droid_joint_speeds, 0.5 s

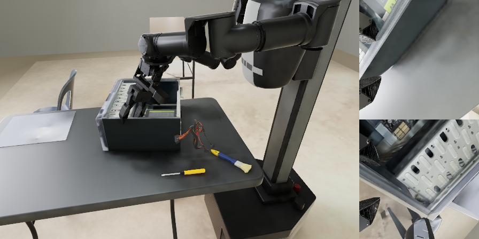R joints -9 -17 7 -117 59 67 63, 513 -354 156, 63 -10 -77, 40 -81 43, 52. L joints -92 10 -102 -63 -95 -64 -13, 606 52 161, 42 1 -91, 75 56 35, 51. Camera 549 900 709, -15 -82 -55, -98 18 0

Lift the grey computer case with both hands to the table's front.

[0.02, -0.01, 0.00, 0.02, -0.09, -0.02, -0.10, 0.43, 0.06, -0.01, 0.03, 0.03, -0.06, 0.01, 0.01, 0.44]
